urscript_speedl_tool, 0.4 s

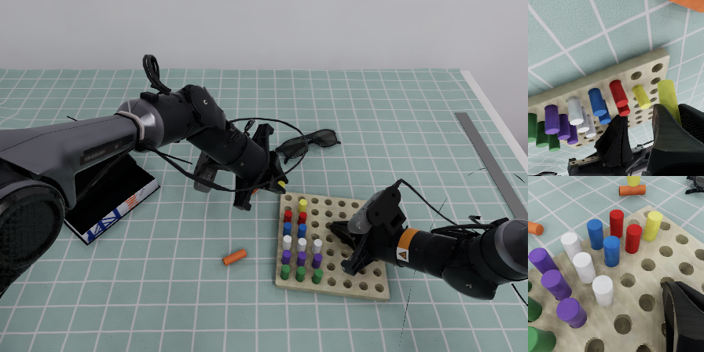R 141 529 309, -61 55 57, 69 1 73, 0. L 33 471 362, 58 81 10, 26 -30 92, 12. Camera 554, 1 78 63, 100 -2 0

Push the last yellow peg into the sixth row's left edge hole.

speedl(in_tool([-0.001, -0.001, -0.001, 0.00, 0.00, 0.00]), a=5) # right
rq_move(255) # right
speedl(in_tool([-0.008, 0.005, 0.016, 0.27, 0.03, -0.48]), a=5) # left
rq_move(255) # left
